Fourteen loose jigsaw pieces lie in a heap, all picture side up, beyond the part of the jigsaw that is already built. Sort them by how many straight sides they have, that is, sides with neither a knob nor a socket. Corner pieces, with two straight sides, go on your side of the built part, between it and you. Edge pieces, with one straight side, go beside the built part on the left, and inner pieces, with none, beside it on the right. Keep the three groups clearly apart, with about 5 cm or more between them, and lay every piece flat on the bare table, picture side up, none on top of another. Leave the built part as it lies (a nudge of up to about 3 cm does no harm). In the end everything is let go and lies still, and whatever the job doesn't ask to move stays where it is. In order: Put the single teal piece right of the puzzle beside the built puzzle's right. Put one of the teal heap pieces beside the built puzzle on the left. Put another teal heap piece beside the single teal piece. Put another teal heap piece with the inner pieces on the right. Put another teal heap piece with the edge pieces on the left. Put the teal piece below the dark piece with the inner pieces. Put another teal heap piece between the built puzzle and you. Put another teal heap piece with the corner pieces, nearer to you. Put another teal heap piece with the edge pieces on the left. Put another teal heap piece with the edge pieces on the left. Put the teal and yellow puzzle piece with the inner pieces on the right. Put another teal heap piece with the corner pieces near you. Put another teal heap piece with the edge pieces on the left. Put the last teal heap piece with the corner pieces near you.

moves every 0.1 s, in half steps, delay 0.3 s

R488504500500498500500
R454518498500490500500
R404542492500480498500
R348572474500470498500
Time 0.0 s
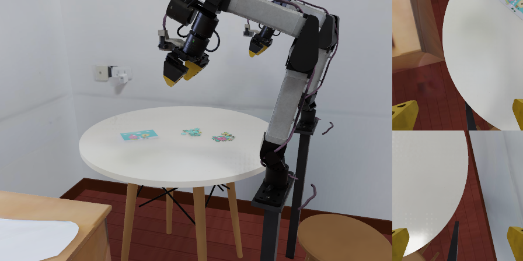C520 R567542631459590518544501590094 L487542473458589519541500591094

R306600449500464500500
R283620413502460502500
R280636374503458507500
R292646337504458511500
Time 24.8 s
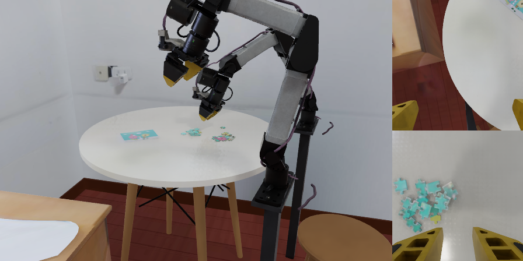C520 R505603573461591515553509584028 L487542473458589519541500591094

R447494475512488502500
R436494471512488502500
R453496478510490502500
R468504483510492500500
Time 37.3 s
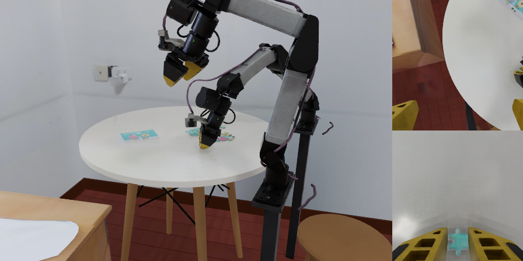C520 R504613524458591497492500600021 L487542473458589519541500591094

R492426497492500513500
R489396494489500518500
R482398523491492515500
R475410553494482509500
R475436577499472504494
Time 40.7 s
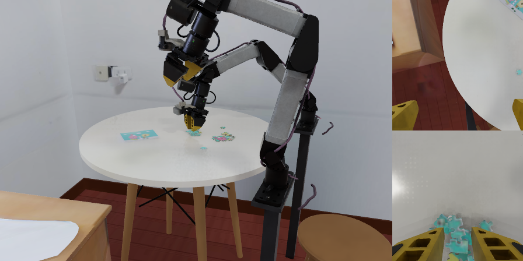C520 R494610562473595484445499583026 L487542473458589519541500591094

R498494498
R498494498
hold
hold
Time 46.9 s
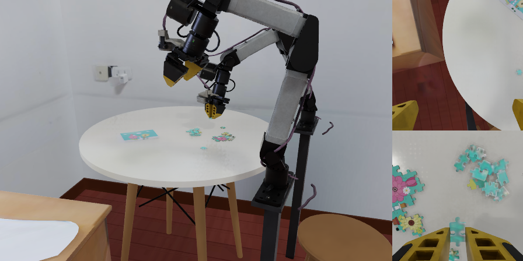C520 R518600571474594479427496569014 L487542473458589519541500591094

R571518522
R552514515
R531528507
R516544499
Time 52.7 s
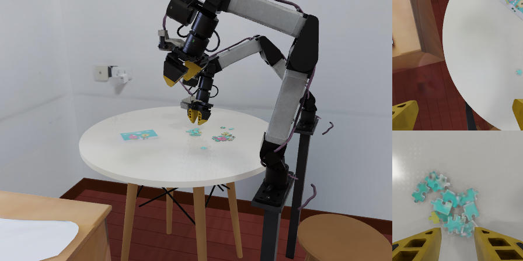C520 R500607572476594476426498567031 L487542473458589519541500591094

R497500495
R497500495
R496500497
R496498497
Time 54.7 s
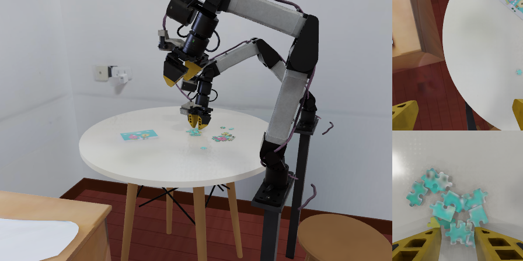C520 R500612571480596478427500568031 L487542473458589519541500591094

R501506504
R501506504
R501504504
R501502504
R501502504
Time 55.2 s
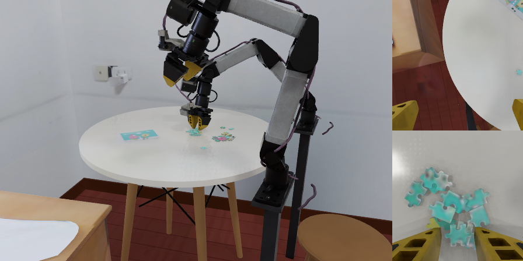C520 R500612571481596478427501568031 L487542473458589519541500591094

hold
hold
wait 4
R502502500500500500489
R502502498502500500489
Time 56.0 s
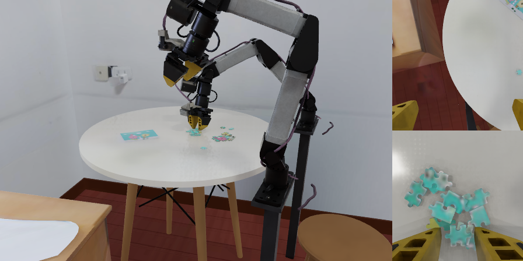C520 R500612571481596478427501568031 L487542473458589519541500591094

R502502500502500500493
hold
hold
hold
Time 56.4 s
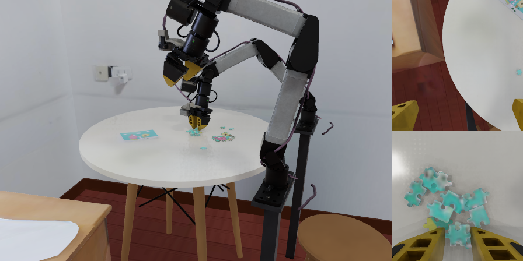C520 R500612571481596478427502568024 L487542473458589519541500591094

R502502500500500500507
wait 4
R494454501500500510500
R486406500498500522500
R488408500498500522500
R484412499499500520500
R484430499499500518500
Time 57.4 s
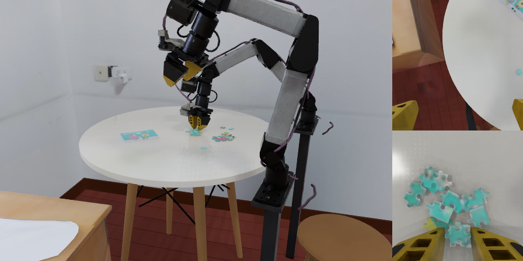C520 R501612571481596477427501568024 L487542473458589519541500591094

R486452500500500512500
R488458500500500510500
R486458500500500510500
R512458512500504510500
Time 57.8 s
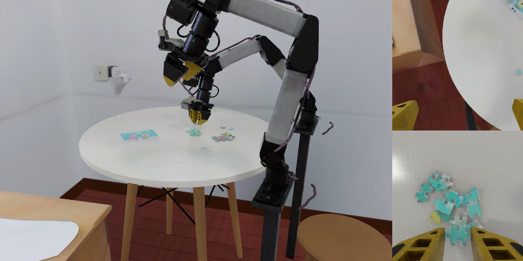C520 R500606571477594477427498568024 L487542473458589519541500591094

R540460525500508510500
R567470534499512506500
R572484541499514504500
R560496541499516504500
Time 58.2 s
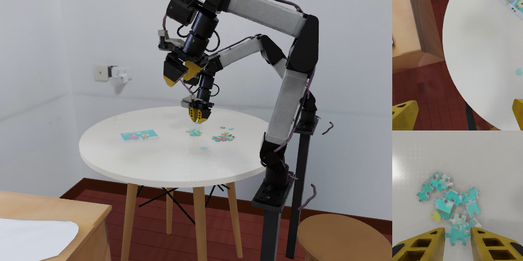C520 R502604571475594477427497568024 L487542473458589519541500591094

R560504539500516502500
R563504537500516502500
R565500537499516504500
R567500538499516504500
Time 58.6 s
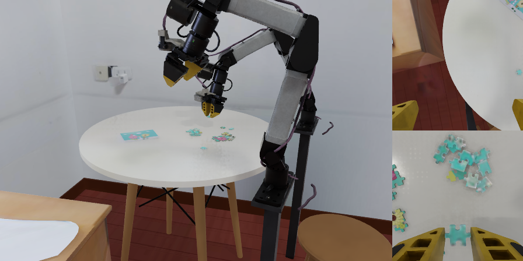C520 R516600578473594479431497573024 L487542473458589519541500591094

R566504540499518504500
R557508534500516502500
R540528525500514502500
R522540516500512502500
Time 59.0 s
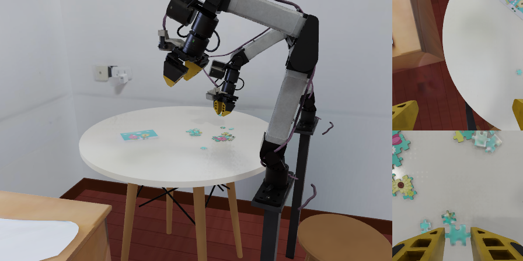C520 R528600584472594481436497577024 L487542473458589519541500591094

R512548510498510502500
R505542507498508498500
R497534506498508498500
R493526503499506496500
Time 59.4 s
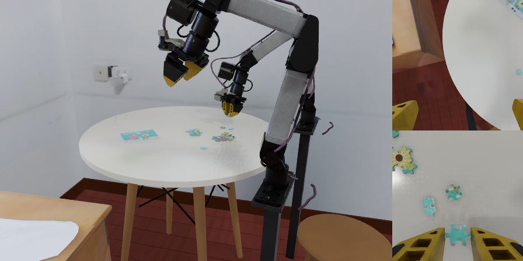C520 R536604587471594482440497580024 L487542473458589519541500591094

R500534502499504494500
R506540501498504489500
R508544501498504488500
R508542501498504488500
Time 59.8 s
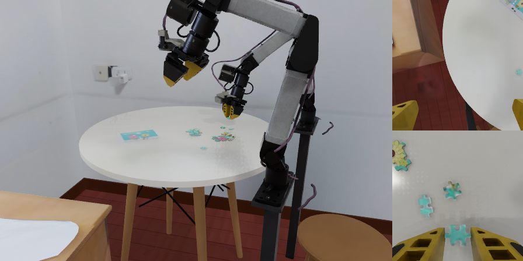C520 R536606588470594483441496581024 L487542473458589519541500591094

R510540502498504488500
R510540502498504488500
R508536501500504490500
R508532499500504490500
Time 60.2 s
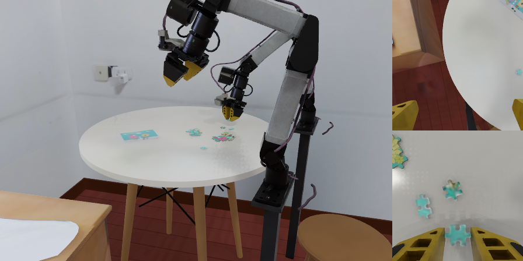C520 R536608588472594482441498581024 L487542473458589519541500591094

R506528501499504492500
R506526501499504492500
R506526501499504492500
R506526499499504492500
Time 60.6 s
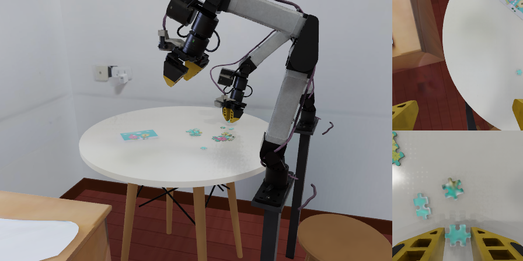C520 R537609588473595483441498581024 L487542473458589519541500591094

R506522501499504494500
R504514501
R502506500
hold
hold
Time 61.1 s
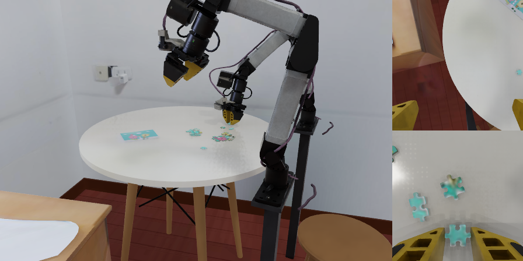C520 R537612588476596483443500582024 L487542472458589519541500591094

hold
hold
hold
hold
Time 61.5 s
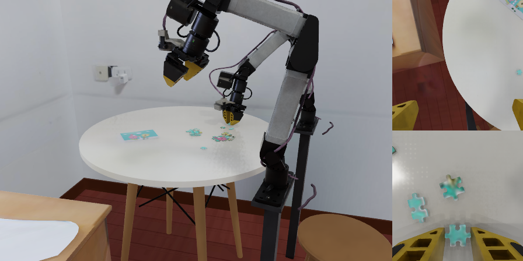C520 R537613588476595483443500582024 L487542472458589519541500591094

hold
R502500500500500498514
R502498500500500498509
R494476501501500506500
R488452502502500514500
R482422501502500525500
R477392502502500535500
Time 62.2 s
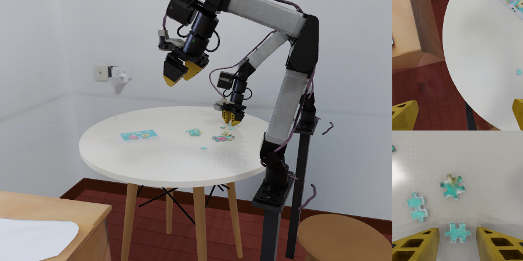C520 R537613588476596483443501582034 L487542472458589519541500591094

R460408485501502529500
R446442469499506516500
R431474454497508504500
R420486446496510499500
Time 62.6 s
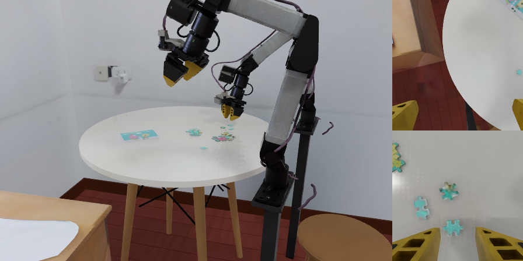C520 R535602589464592484444493582033 L487542472458589519541500591094

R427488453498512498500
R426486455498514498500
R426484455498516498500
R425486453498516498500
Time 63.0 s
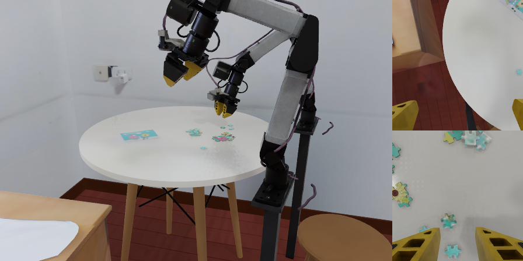C520 R524602581464592484446494584033 L487542472458589519541500591094

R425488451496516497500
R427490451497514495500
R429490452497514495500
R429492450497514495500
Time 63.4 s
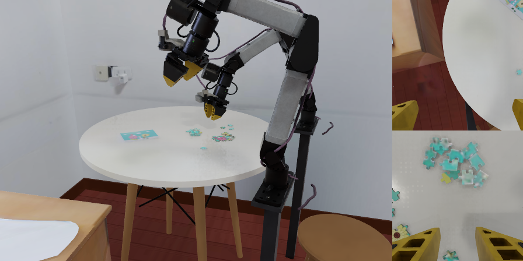C520 R513602575465592485450495587033 L487542472458589519541500591094

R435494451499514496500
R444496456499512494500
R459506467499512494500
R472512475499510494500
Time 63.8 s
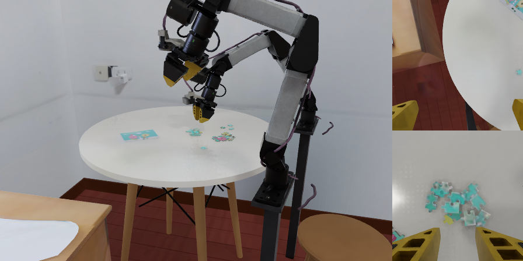C520 R499602566465593486456497590033 L487542472458589519541500591094

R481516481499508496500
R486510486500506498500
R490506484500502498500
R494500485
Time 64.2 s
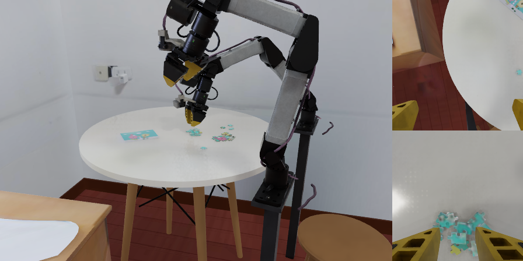C520 R494605562467594486460500592033 L487542472458589519541500591094

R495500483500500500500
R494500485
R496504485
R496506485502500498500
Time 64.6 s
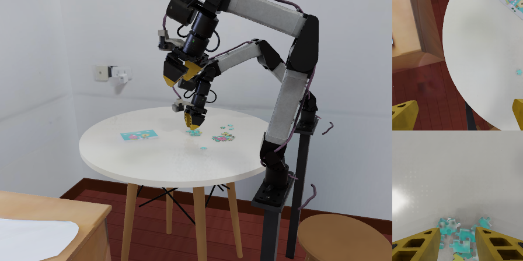C520 R493608561470594487462500592033 L487542472458589519541500591094

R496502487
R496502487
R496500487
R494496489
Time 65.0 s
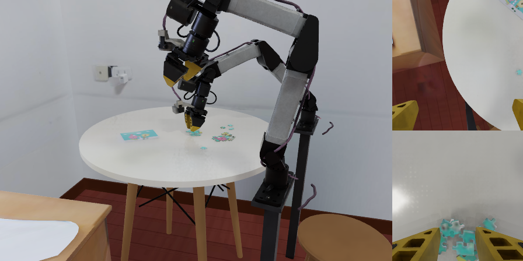C520 R494610560471595487462501593033 L487542472458589519541500591094

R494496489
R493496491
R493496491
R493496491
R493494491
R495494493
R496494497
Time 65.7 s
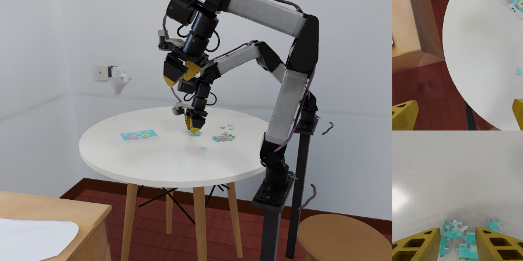C520 R494610559472595488462500593033 L487542472458589519541500591094

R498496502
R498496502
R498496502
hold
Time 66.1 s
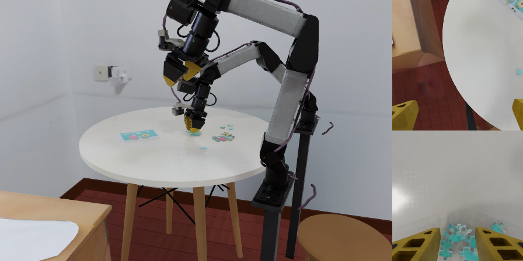C520 R493610558471595488462500592033 L487542472458589519541500591094

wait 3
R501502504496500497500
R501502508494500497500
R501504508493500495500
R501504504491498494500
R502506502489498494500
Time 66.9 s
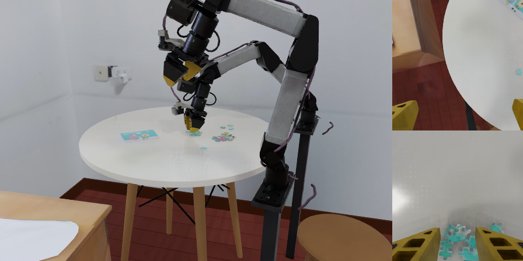C520 R493609558471595488462500592033 L487542472458589519541500591094

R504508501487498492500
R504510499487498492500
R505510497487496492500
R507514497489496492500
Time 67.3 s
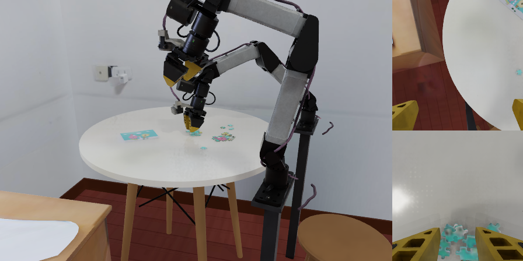C520 R493610559472595485463504593033 L487542472458589519541500591094

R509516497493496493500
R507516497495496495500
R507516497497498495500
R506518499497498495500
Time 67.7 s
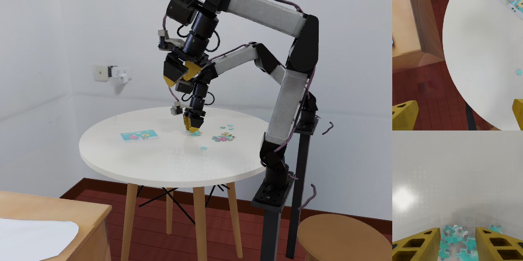C520 R493611559475595481463508593033 L487542472458589519541500591094

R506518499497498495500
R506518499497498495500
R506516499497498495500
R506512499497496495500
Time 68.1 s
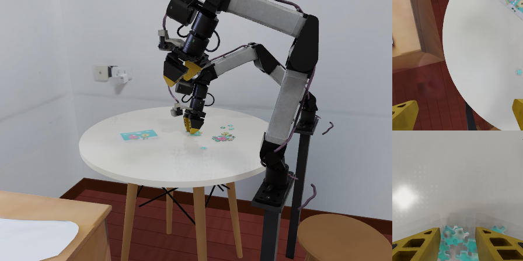C520 R493612559476595481463509592033 L487542472458589519541500591094

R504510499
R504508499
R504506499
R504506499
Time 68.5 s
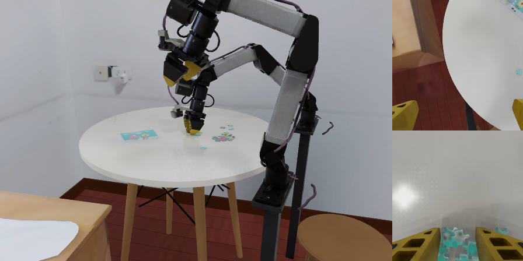C520 R494613559477595482463509592033 L487542472458589519541500591094

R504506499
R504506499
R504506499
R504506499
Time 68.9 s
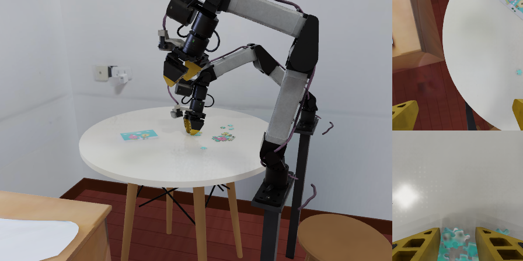C520 R494613559477595480462510592033 L487542472458589519541500591094

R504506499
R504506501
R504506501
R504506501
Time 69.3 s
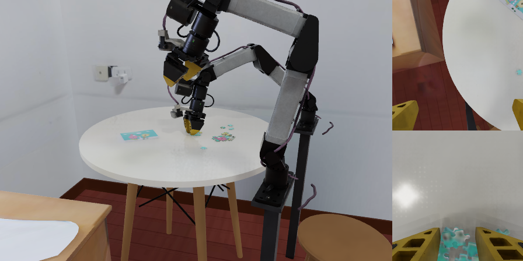C520 R494613559477595480462511592033 L487542472458589519541500591094

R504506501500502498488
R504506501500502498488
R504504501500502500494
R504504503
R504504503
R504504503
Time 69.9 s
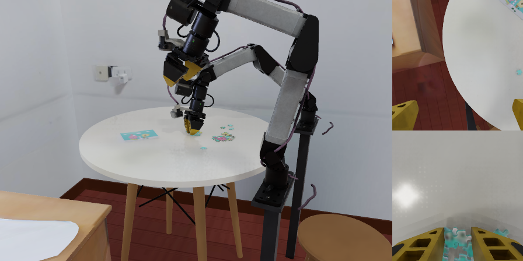C520 R494613559477595479462511592025 L487542472458589519541500591094

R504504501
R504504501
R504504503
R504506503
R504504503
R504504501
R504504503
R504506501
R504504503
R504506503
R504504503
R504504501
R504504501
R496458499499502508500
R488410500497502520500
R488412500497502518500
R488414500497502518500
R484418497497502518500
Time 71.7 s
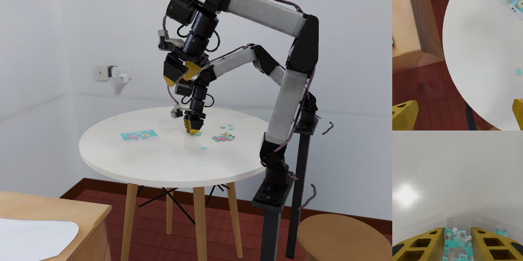C520 R494613559477595479462511592025 L487542472458589519541500591094

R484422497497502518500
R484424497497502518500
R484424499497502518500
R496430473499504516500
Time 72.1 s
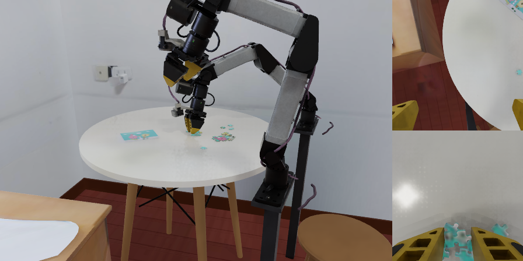C520 R494612560477595479462511592025 L487542472458589519541500591094

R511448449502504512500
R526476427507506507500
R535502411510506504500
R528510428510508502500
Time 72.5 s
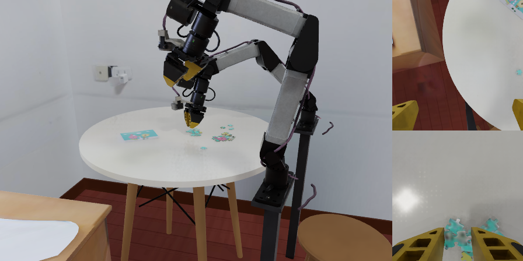C520 R494602558471593479463509592025 L487542472458589519541500591094

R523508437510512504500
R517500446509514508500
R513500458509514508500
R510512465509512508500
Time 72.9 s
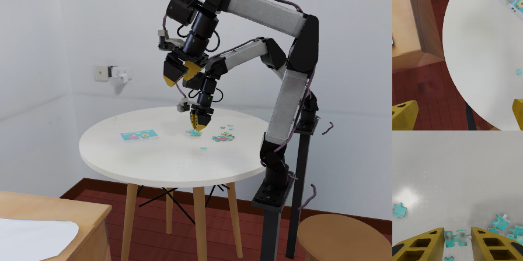C520 R501603543473594481461507592025 L487542472458589519541500591094

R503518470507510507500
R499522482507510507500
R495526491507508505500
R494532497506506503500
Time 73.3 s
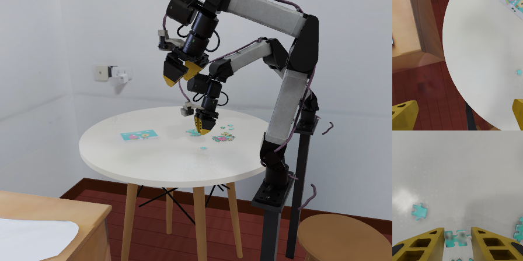C520 R505605536472595486466504594025 L487542472458589519541500591094

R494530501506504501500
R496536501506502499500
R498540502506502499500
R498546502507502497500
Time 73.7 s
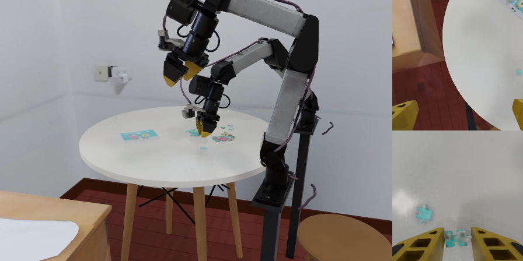C520 R505606535471595487468503595025 L487542472458589519541500591094

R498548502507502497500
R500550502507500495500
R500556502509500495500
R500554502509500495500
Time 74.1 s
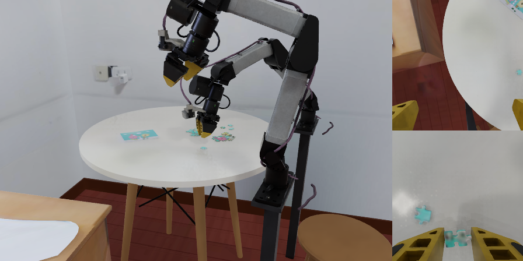C520 R505607535471595488468503595025 L487542472458589519541500591094

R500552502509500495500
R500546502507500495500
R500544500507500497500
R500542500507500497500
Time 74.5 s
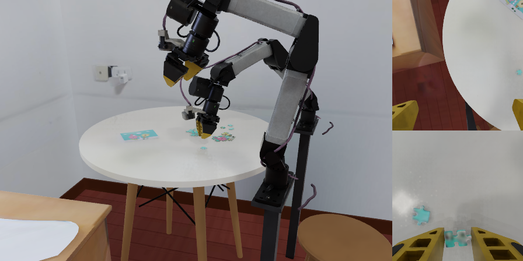C520 R505608536471595488468502595025 L487542472458589519541500591094

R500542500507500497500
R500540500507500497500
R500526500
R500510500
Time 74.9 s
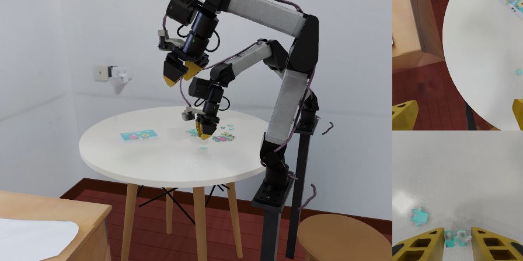C520 R505610536472595489469502595025 L487542472458589519541500591094

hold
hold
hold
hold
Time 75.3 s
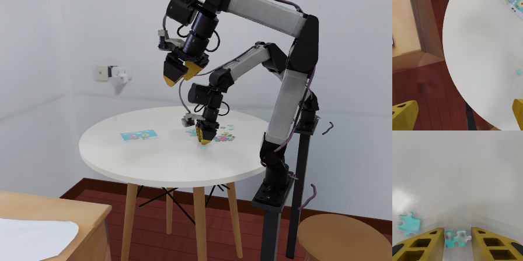C520 R505614536473596491468500595025 L487542472458589519541500591094

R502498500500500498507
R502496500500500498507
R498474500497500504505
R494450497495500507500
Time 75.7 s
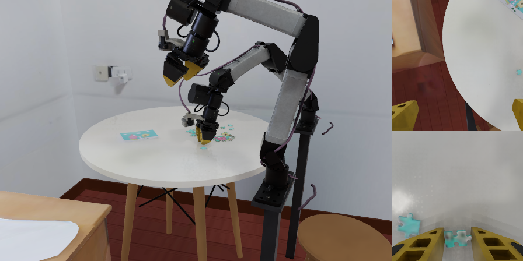C520 R505614536472596491469500595026 L487542472458589519541500591094

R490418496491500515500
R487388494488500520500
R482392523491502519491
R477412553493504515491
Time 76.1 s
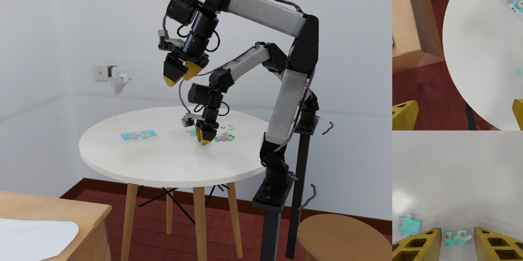C520 R505613536472596491469500595031 L487542472458589519541500591094

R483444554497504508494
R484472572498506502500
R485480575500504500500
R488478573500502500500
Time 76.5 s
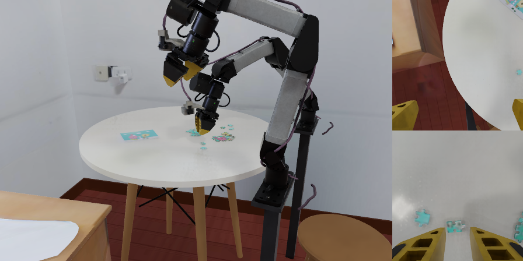C520 R503603538466593489470500595023 L487542472458589519541500591094

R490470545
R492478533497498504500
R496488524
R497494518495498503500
